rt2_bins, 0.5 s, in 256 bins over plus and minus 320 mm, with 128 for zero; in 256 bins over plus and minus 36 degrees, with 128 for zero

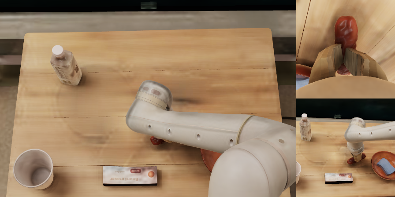R 592 -74 40, 12 -23 -97, 88 48 0, 38. Camera 145 -1 1326, 39 -1 -92, -2 -100 0

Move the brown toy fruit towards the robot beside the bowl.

0 126 129 123 127 129 129 116
